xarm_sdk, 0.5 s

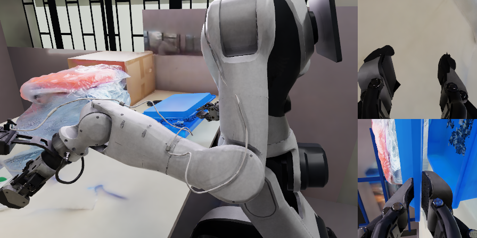R 220 -271 125, 97 -21 -13, -13 1 -99, 9. L 441 491 177, 65 50 -57, 61 -79 0, 51. Camera -54 767 534, 31 -87 -39, -94 -34 0
right.set_servo_cartesian([219.9, -270.7, 125.0, -97.4, -1.1, -102.3])
right.set_gripper_position(61)
left.set_servo_cartesian([441.0, 490.8, 176.8, 179.9, -54.9, 38.0])
left.set_gripper_position(360)

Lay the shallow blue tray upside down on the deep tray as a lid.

right.set_servo_cartesian([218.5, -269.3, 85.4, -97.5, -1.0, -102.6])
right.set_gripper_position(0)
left.set_servo_cartesian([441.1, 490.6, 177.0, 180.0, -54.9, 37.9])
left.set_gripper_position(361)
